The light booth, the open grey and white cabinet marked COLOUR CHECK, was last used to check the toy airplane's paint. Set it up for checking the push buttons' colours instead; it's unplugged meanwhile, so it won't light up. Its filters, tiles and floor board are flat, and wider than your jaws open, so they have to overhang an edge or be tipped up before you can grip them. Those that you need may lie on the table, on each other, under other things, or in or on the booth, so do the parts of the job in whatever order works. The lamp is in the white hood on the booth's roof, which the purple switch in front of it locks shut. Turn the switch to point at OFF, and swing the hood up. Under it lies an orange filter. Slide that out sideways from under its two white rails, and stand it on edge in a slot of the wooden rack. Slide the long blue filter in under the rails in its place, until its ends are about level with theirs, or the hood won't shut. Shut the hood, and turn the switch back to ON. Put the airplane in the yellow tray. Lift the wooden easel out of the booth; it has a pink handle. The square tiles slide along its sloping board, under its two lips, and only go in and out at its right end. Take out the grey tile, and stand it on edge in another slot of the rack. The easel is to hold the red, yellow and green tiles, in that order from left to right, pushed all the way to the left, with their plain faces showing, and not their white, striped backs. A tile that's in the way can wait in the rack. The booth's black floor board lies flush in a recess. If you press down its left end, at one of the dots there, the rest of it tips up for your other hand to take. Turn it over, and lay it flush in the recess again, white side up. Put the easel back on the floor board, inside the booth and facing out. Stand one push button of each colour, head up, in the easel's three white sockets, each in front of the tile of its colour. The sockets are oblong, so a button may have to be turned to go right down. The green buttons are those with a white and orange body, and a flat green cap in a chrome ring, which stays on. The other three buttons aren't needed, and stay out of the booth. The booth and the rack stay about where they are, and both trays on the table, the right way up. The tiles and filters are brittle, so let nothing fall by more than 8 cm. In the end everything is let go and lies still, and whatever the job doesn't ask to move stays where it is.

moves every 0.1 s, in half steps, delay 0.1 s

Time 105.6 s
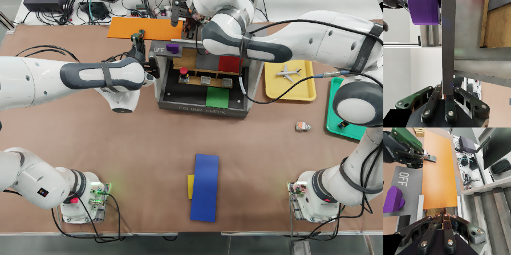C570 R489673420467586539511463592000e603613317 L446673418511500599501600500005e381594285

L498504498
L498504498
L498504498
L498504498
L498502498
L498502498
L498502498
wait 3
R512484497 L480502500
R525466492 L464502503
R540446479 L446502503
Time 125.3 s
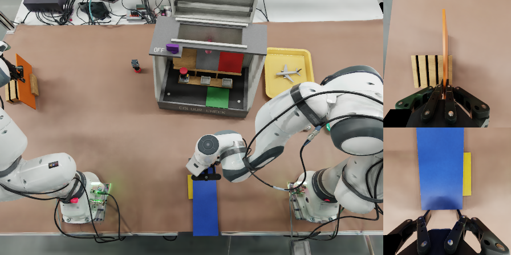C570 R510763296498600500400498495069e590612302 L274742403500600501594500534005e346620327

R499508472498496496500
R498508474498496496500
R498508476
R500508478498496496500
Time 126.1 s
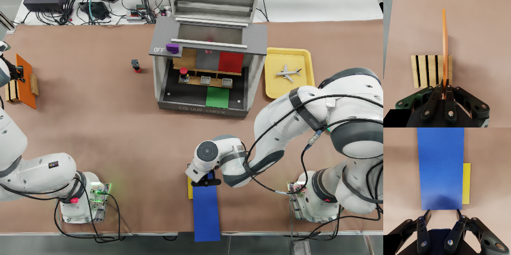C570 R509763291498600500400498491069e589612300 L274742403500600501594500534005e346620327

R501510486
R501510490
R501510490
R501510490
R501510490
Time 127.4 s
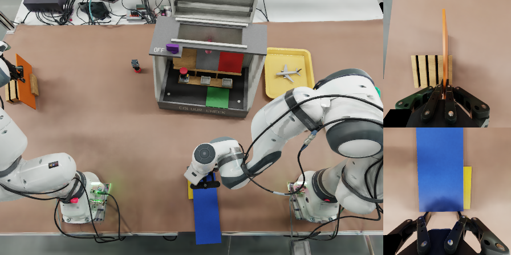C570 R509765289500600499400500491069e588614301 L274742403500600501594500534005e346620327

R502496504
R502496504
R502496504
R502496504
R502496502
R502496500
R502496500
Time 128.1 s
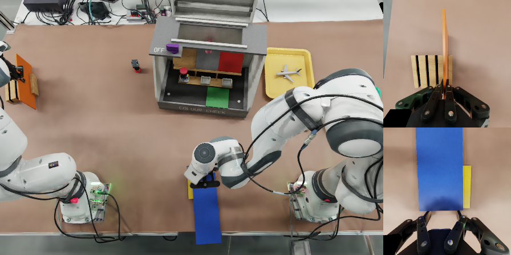C570 R509764289500600499400500491069e588614301 L274742403500600501594500534005e346620327

R502496500
R502496500
R502496502
R502496502 L500500500500500502521
R504498502 L500500500500500502521
R504498500 L500500500500500502521
R504500498 L496496500500500502510
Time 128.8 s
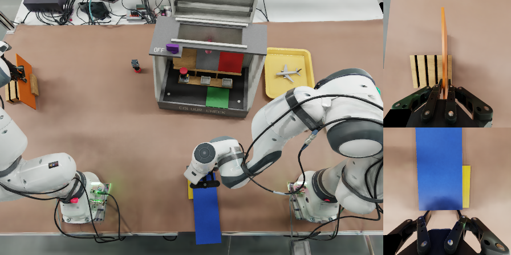C570 R508764290500600499400500491069e588613301 L275744403501600500594500534026e346620327

R504500498 L490488499
R506500499 L490484501
R504500498 L490484501
R504500500 L492484499
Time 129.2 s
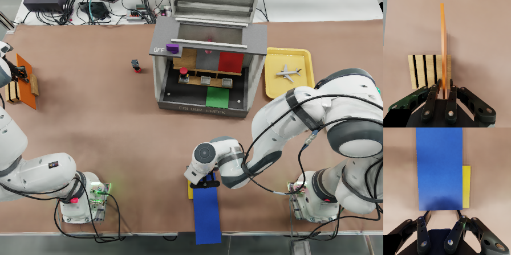C570 R509764290500600499400500491069e588613301 L274744403500600500594500534026e346620327

L496486498
L500492498
L502496496
R499486506 L504500496
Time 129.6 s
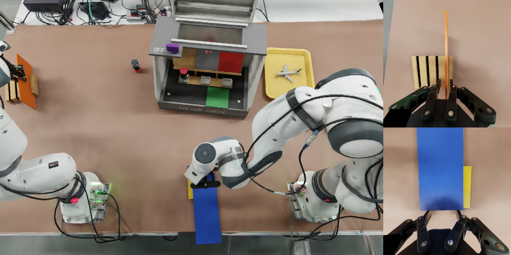C570 R509764290500600499400500491069e589613301 L273742404499600501594500534026e346620327

R499472512 L505502494
R498446518 L505484494
R500424520 L503466494
R503408514500500498500 L503448492
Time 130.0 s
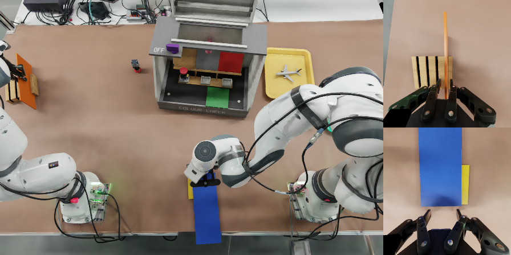C570 R508759292500600500400500491069e592610300 L273741404499600501594500534026e346619326

R505400507502498496500 L503434492
R510410477509492493500 L501436492
R513422449515488491500 L501444492
R513440423517484489495 L499464492
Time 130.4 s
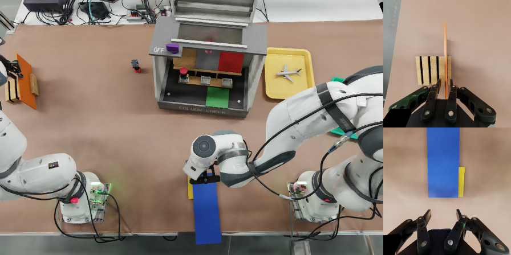C570 R509744291503600506401504485069e599604294 L274731404500600503594499534026e347616323

R512452407519482488495 L497484492
R511460403523482486493 L497496492494498501500
R504462406525480486500 L495502491494498501500
R498464411527480488495 L495502491494498503500
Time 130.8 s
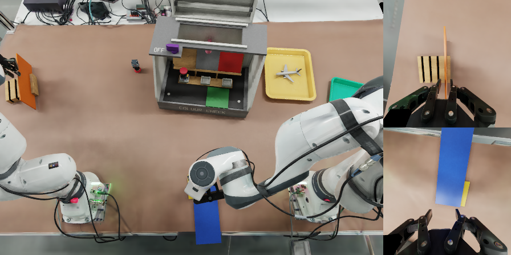C570 R514739277510598519405514474062e600601285 L274730404501600502594499534026e348615322

R490464415525480488500 L495500493496498504500
R488466413525480488495 L494500495
R488468409527478488500
R487476402527478486494
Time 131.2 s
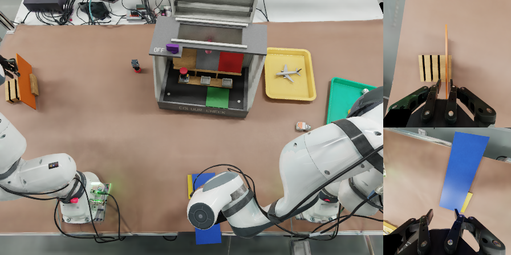C570 R516732266512592536410526465057e598601279 L274730403499600501594500534026e348615322

R487484394526476484500
R486496390526476482493
R486504388526476480500
R486512390526476480493
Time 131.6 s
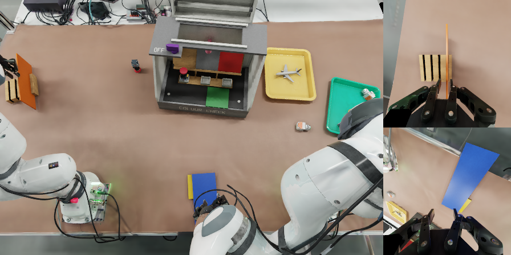C570 R518727253512583554419539457050e592605273 L274730403499600501594501534026e348615322

R488518392526476478500
R489524399526478478494
R488528405526478480500
R490532407528478480494
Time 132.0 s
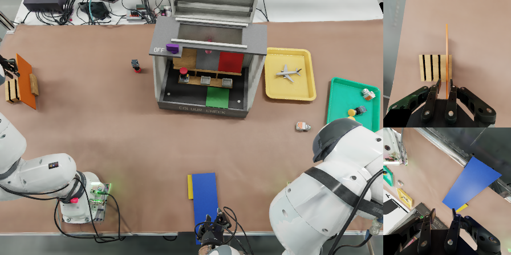C570 R519725241510574566428552453044e584611267 L274730403499600501594501534026e348615322

R492536409530476479500
R496540413530476479494
R495544417528476476500
R497548421530476475494
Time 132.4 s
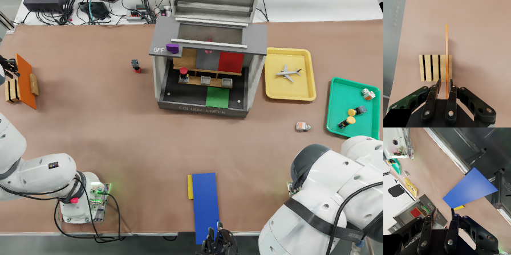C570 R520727229504560580441566454037e576622255 L274730403499600501594501534026e348615322

R497552423533474473500
R498554428532474475494
R500558432532476477500
R504564434534476475500
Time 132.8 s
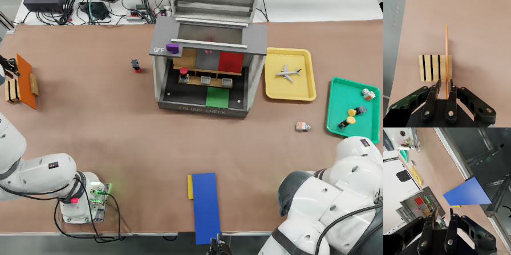C570 R521730220496546589454578458031e572633243 L274730403499600501594501534026e348615322

R504566436536474475500
R505570440534474475500
R507570444534476477500
R509576449536476477500
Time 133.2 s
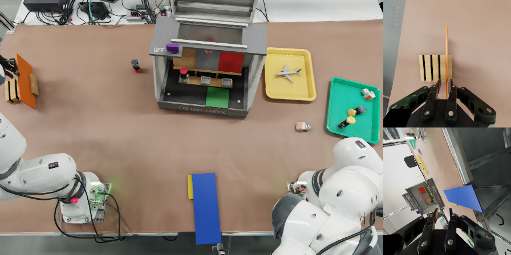C570 R522736213486531594468588466031e573645231 L274730403499600501594501534026e348615322

R508580451538474475500
R510582457536474477500
R512582461536476479500
R513586463538476479500
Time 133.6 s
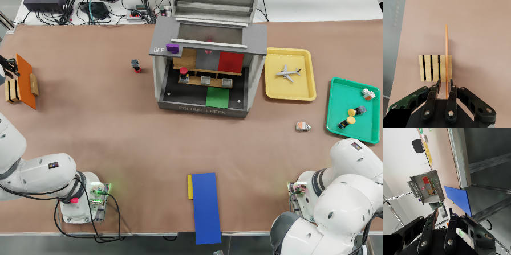C570 R523743207476519595480595476031e575655222 L274730403499600501594501534026e348615322

R511590465540474477500
R513600467542470478500
R515602471542472480500
R516586479533478485500
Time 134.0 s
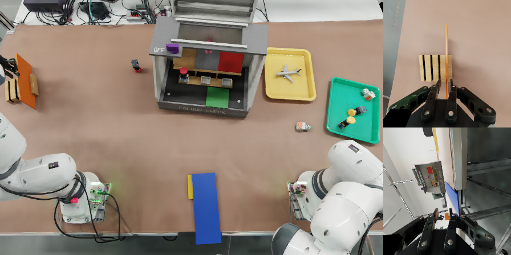C570 R524753203462506592493599491031e579666215 L274730403499600501594501534026e348615322

R506570499527484488500
R495556514523488490500
R488544523521490492500
R490536519515494493500
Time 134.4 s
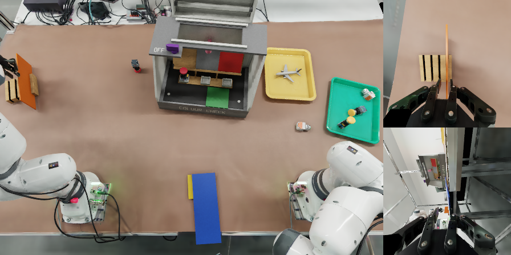C570 R524760203455498589497600501031e581674212 L274730403499600501594500534026e348615322

R492532519510494495500
R496530518509496495500
R494528520507496495500
R494528524507496495500
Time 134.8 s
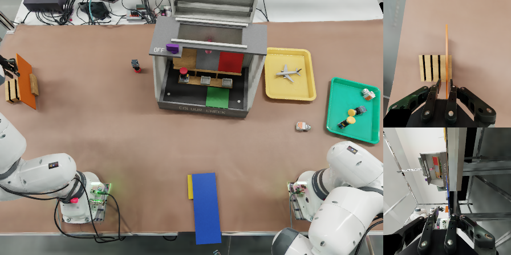C570 R522760205455496589497600504031e581675213 L274730403499600501594500534026e348615322

R494528526505496494500
R492528527505496494500
R494526524505494494500
R496524518505494494500
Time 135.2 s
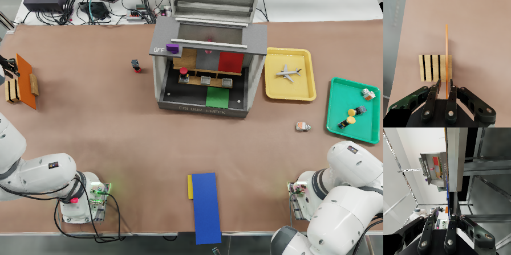C570 R521761208455495589498600504031e580675214 L274730403499600501594500534026e348615322

R499524512502494496500
R501522506502494496500
R501520506502494496500
R501520506502494496500
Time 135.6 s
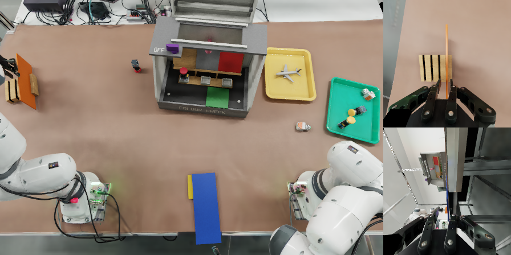C570 R521761208455495589498600504031e579675214 L274730403499600501594500534026e348615322

R501516506502494496500
R502510502
R500504498
R500500496
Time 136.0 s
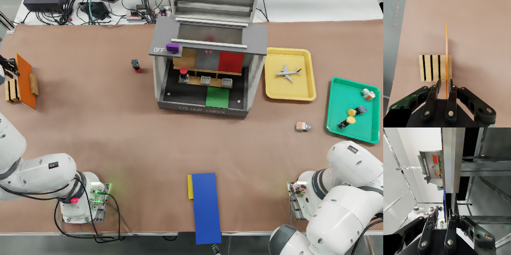C570 R521764210453495588500600505031e579675214 L274730403499600501594500534026e348615322

R501498494
R500496496
hold
hold
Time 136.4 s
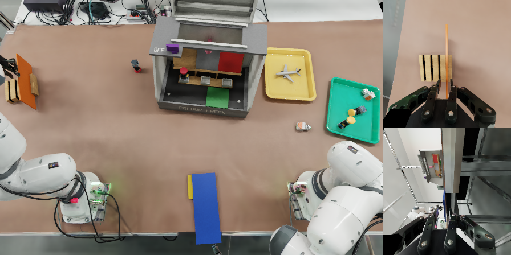C570 R521763209452495588500600505031e580675214 L274730403499600501594500534026e348615322

hold
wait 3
R497504516
R491506531502502500500
R482504545
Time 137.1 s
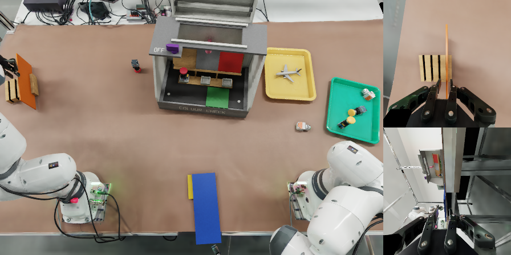C570 R520764211452494588499600506031e579675214 L274730403499600501594500534026e348615322

R479504552
R482502543
R484498539
R487496531
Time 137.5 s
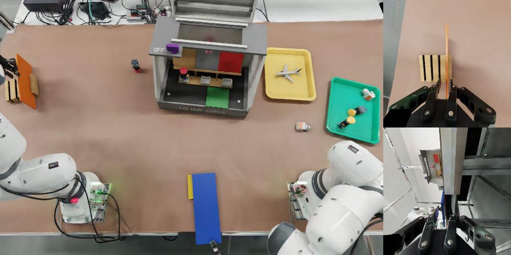C570 R518764216454493588500600508031e577674216 L274730403499600501594500534026e348615322

R488496527
R490498519
R492500519
R492500517
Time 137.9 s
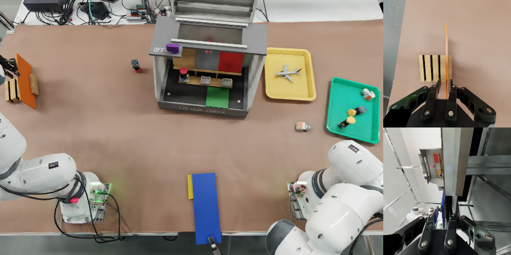C570 R516763219454493588501600508031e576672218 L274730403499600501594500534026e348615322

R492502519
R490502521
R490502519496498504500
R493502515496498504500
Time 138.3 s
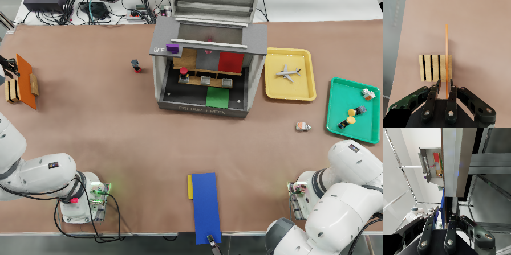C570 R515763221454493588502600508031e575671218 L274730403499600501594500534026e348615322

R497500510496498504500
R499500506495498506500
R500502504495498506500
R500502504495498506500
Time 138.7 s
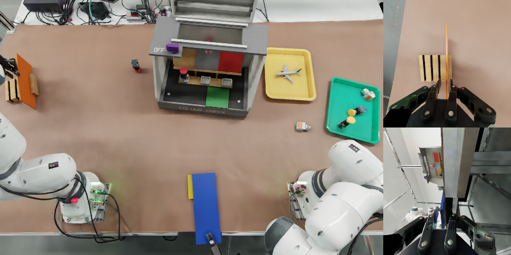C570 R515763222453493588501600508031e574670219 L274730403499600501594500534026e348615322

R500502504
hold
hold
hold
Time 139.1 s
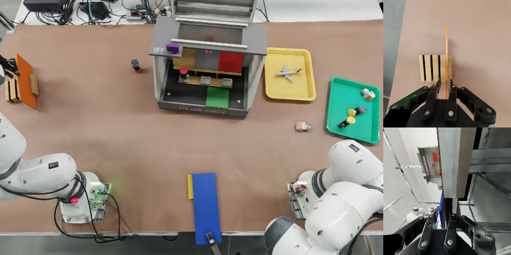C570 R514763223453493588499600507031e574670219 L274730403499600501594500534026e348615322

hold
hold
hold
hold
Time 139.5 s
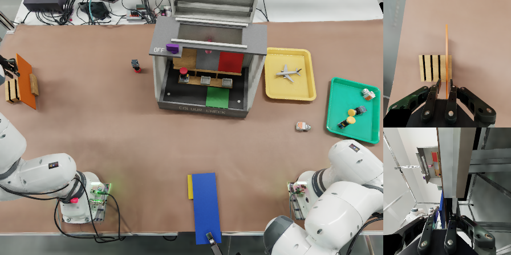C570 R514763223453494588499600506031e574670220 L274730403499600501594500534026e348615322

R500500500500500500468
R500500500500500500468
R500500500500500500470
R500500500500500500486
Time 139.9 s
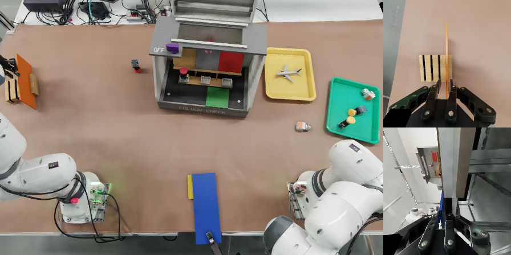C570 R514763223453494588499600506005e574670220 L274730403499600501594500534026e348615322

R500502500500500500495
R500502500500500500495
R500502500500500500495
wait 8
R500482500
R500464500
R500434500
R502406502
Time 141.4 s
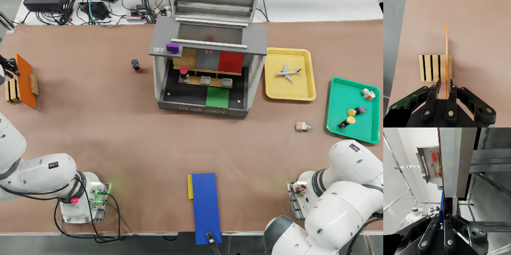C570 R514762222452495588499600506005e574667220 L274730403499600501594500534026e348615322

R504384500502504498495
R510374499502508498495
R527380490501524494495
R544392480499538492495
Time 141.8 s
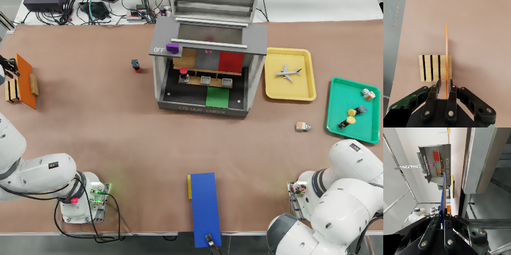C570 R514747221456497590499600503005e574658222 L274730403499600501594500534026e348615322

R555408467495548490495
R558422457493556487495
R558434453493560487495
R558438453493562487495
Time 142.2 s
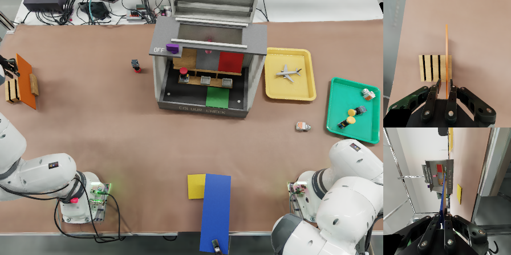C570 R522735217478503597501600497005e575654222 L274730403499600501594500534026e348615322

R560446455495564488495
R564452456495564486495
R568456458495564486495
R570458460493566485495
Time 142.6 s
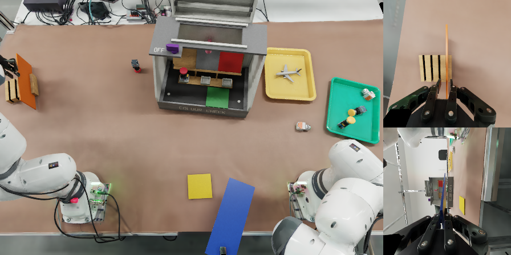C570 R528727213502507600502600493005e576657220 L274730403499600501594500534026e348615322

R572458462493566485495
R571456466493566487495
R573456470495566490495
R573456472495566490495
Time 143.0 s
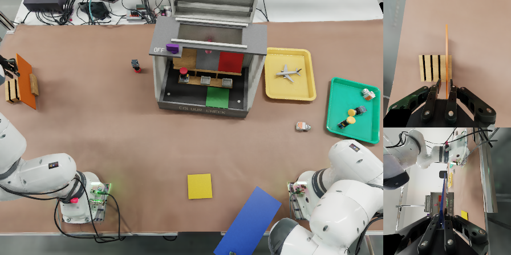C570 R538719210535510593504599488005e574664220 L274730403499600501594500534026e348615322

R570454480495566491495
R568454486495564491495
R565450492497564490495
R562442498497562490495
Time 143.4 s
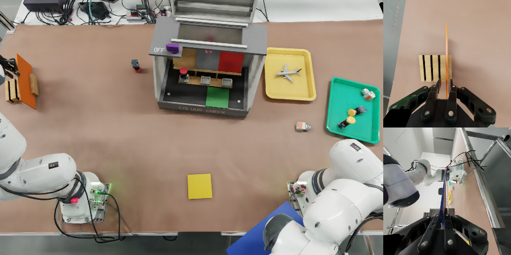C570 R547715209563511577500599485005e570665226 L274730403499600501594500534026e348615322

R558432503499560490495
R559426509499556490495
R561426513499552490495
R567426518501552492495
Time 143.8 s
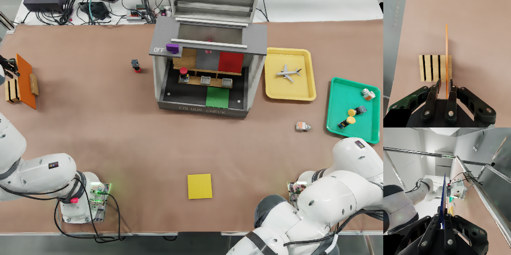C570 R552709209582510557498599485005e564657238 L274730403499600501594500534026e348615322

R568428520503552492495
R570430522503552492495
R568432524505554492495
R566432524505556494495
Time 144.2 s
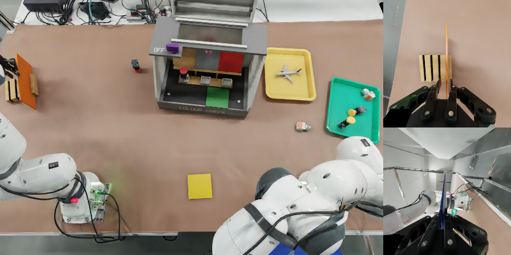C570 R560701213595507530497599489005e565639255 L274730403499600501594500534026e348615322

R562434522504558496495
R559434519504558496495
R553434517504558498495
R547436514504560498495
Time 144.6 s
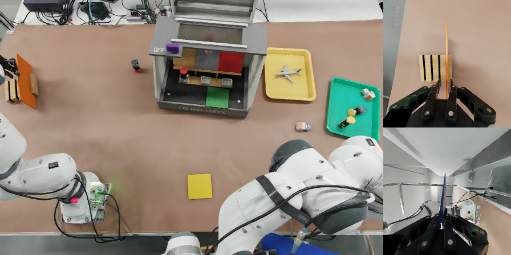C570 R566695218600505507496600494005e570626265 L274730403499600501594500534026e348615322

R539438512504560500495
R531438509504560500495
R523440508506560503495
R516440505506562503495
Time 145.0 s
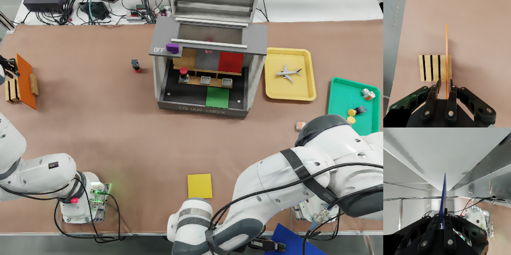C570 R570690222598504479495600500005e581613273 L274730403499600501594500534026e348615322

R506442505506562505495
R500442504504562504495
R491442505503562506495
R483442507503560508495
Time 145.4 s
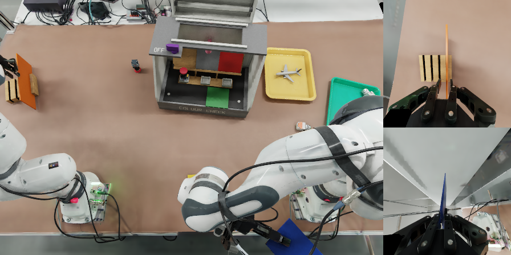C570 R571685226588507452496600508005e594604278 L274730403499600501594500534026e348615322

R475444510503560508495
R469444511503560510495
R463444513503562510495
R458444516501562512495
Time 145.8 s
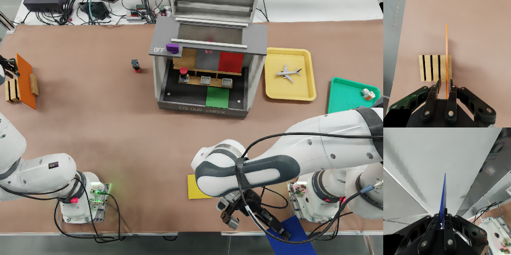C570 R568680231568512428498599515005e609597279 L274730403499600501594500534026e348615322

R456446520501560512495
R458448520499554512495
R460450517497544512495
R465452513497536512495
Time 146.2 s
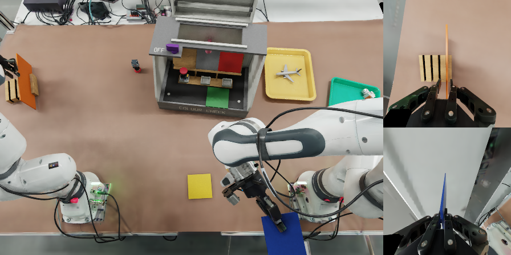C570 R565678236550516415500598518005e619594278 L274730403499600501594500534026e348615322

R465456509495530512495
R467458505495526510495
R467458505493522509495
R467458505493522509495
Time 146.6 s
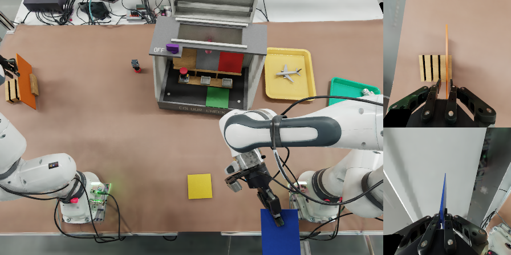C570 R564677238540518410500598519005e625593276 L274730403499600501594500534026e348615322

R467456507493520511495
R467456507495520512495
R470456503495516512495
R472458498495512510495
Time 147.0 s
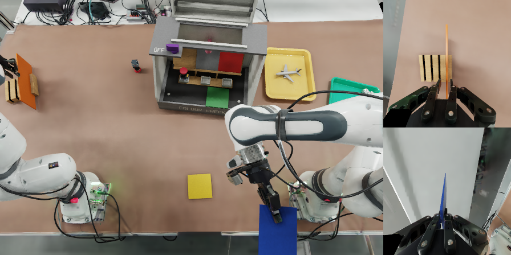C570 R562676241533518407501598519005e628593276 L274730403499600501594500534026e348615322

R474458494495508510495
R475460492493506509495
R475460492493506509495
R475460492493506509495
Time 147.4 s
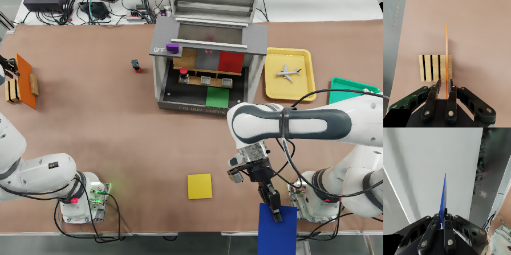C570 R561675240531518406500598519005e629592275 L274730403499600501594500534026e348615322

R480466496495504508495
R488474499497502506495
R494482499
R496488500
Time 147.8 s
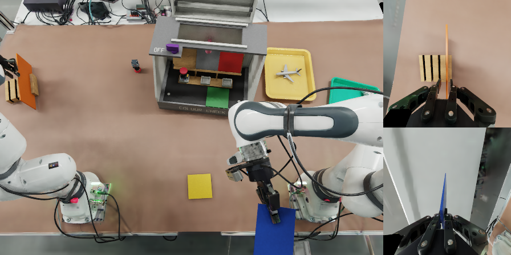C570 R559672240528518406497598518005e631592274 L274730403499600501594500534026e348615322

R498494500
hold
hold
hold
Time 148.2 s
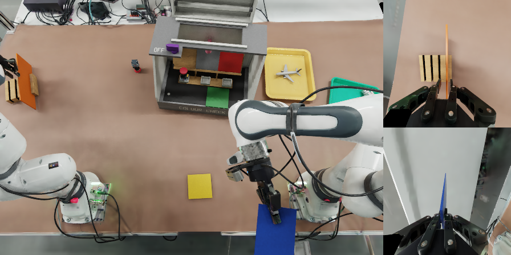C570 R559671240528518406497598518005e631592274 L274730403499600501594500534026e348615322

R498504502
R498504502
R498504502
R498504502
R498502502
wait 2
